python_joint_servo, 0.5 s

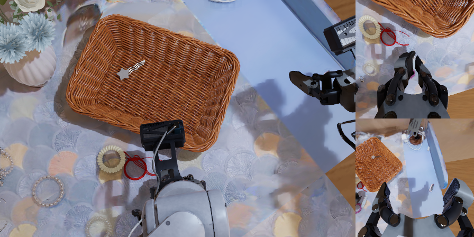R joints -88 -80 92 -127 -78 -3 63, 463 -240 209, 82 12 -55, 14 -99 0, 121. L joints 58 -74 -32 -101 69 49 -80, 372 31 56, 37 -7 -93, -17 -99 0, 0. Camera 234 76 916, 28 -9 -96, -31 -95 0
right.servo_j([-1.539, -1.396, 1.611, -2.217, -1.354, -0.050, 1.107])
right.gripper.move(0.121)
left.servo_j([1.005, -1.295, -0.558, -1.762, 1.211, 0.848, -1.389])
left.gripper.move(0.000)

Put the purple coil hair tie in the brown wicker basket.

left.servo_j([1.006, -1.175, -0.547, -1.860, 1.097, 0.618, -1.420])
left.gripper.move(0.065)
